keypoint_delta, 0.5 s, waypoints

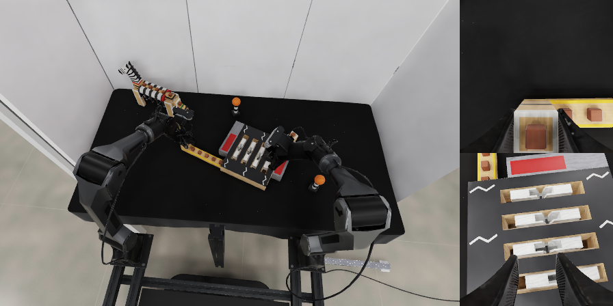R 151 808 462, -54 77 35, 55 0 84, 32. L -161 847 548, 16 93 33, 88 1 -47, 31. Camera 922, 2 87 50, 100 -2 0

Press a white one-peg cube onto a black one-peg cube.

R500500500498500496502500504 L517502491477500510532501482
